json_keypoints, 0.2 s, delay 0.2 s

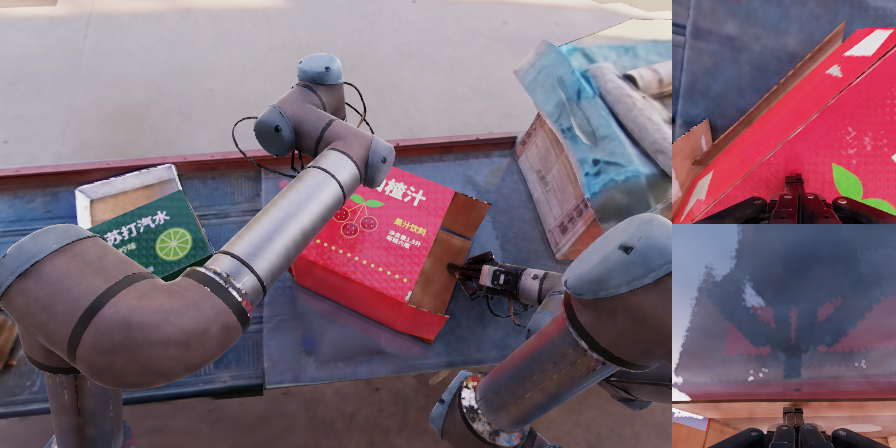R 448 -291 23, 50 67 -55, -80 60 0, 2. L 564 -20 185, -26 -8 -96, 27 -96 0, 1. Camera 60 25 995, 48 -4 -87, -8 -100 0
{"right": {"points": [388.1, -371.7, 88.6, 456.9, -297.8, 22.9, 439.6, -284.8, 23.0]}, "left": {"points": [595.8, -10.3, 300.8, 567.0, -29.5, 185.4, 561.4, -9.7, 185.3]}}

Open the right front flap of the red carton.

{"right": {"points": [383.1, -364.7, 98.9, 454.1, -288.1, 38.8, 436.8, -275.2, 38.8]}, "left": {"points": [595.8, -10.3, 300.9, 566.9, -29.2, 185.6, 561.5, -9.9, 185.5]}}
